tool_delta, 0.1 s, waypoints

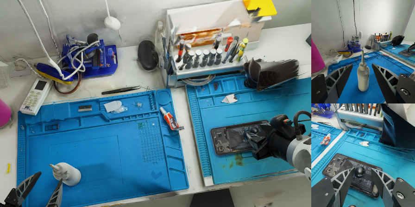R 274 793 257, -32 77 56, 87 0 49, 41. L -242 709 113, 33 27 90, 94 0 -34, 50. Camera 851, 0 92 40, 100 0 0

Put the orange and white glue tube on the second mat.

R508498482501500500501 L499500499500500500499
